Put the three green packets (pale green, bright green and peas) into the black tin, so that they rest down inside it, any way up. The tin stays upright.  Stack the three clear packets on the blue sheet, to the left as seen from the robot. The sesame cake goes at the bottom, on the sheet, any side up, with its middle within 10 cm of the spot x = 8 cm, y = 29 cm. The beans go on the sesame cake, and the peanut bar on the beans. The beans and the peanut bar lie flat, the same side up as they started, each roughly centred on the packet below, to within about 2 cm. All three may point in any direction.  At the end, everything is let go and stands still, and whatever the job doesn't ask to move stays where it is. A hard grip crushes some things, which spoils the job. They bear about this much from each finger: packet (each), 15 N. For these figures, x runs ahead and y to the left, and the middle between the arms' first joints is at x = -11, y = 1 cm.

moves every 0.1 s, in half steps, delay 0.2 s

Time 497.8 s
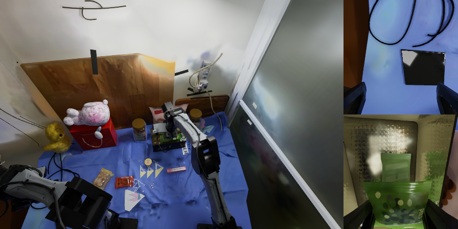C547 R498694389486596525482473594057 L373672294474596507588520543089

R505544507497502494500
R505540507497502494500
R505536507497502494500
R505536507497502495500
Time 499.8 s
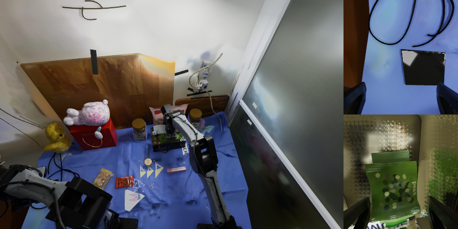C547 R498700390488596525482473595071 L373672294474596507588520543089

R512342473515500506500
R512332473519500509500
R511350475521500509500
R511404479513500506500
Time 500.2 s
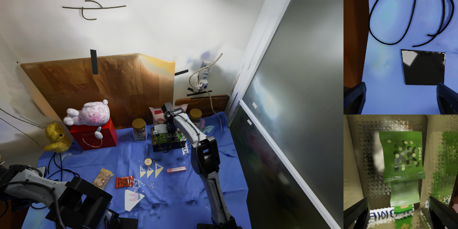C547 R500691386489597523482475595071 L373672294474596507588520543089

R509452481
R508482483
R508486483
R508486485
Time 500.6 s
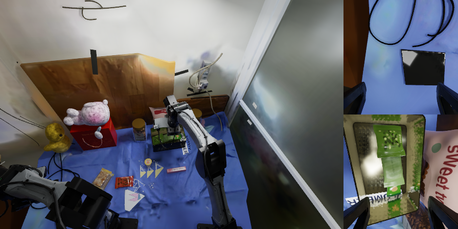C547 R500677385486594531483467593071 L373672294474596507588520543089

R508486485
R506482489
R505482493
R503484496
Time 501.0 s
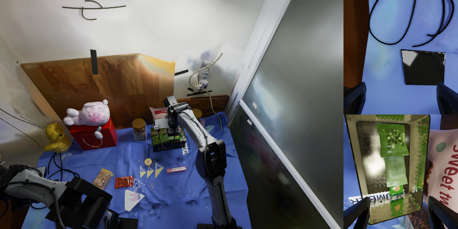C547 R501678384486595529483469593071 L373672294474596507588520543089

R502494498
hold
R500504500
R500504500
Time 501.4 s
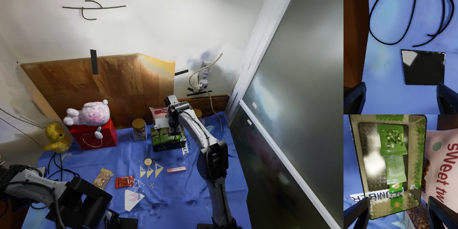C547 R501675383486594530483467593071 L373672294474596507588520543089

hold
hold
hold
hold
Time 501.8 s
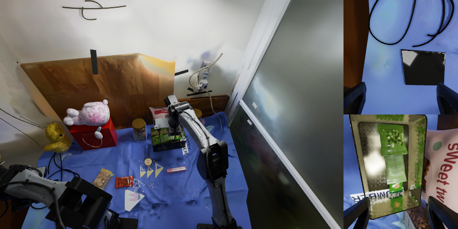C547 R501675383486594530483467593071 L373672294474596507588520543089

hold
hold
hold
hold
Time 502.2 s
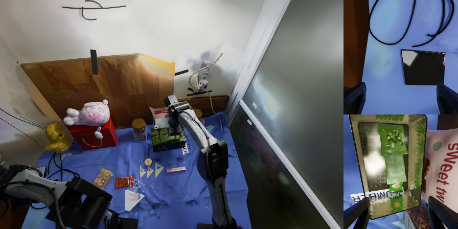C547 R501675383486594530483467593071 L373672294474596507588520543089

hold
hold
hold
hold
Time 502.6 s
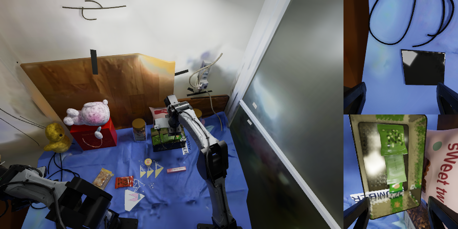C547 R501675383486594530483467593071 L373672294474596507588520543089

done
